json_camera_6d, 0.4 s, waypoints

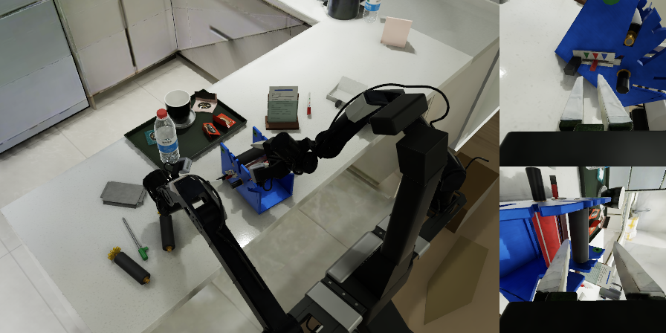R 21 -34 1351, -64 -13 76, -29 -88 -39, 56. L -104 51 1401, 68 -30 67, 66 -14 -74, 18. Camera 1148, 0 -66 -75
{"right": {"position": [0.021, -0.034, 1.351], "rotation": [-0.716, 0.465, -0.521, -0.288, -0.876, -0.386], "gripper": 0.056}, "left": {"position": [-0.104, 0.051, 1.401], "rotation": [-0.314, -0.944, -0.103, 0.659, -0.138, -0.740], "gripper": 0.018}}

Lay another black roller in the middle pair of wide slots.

{"right": {"position": [0.051, -0.040, 1.331], "rotation": [-0.695, 0.374, -0.614, -0.229, -0.925, -0.304], "gripper": 0.099}, "left": {"position": [-0.117, 0.059, 1.386], "rotation": [-0.264, -0.963, -0.059, 0.736, -0.162, -0.657], "gripper": 0.060}}
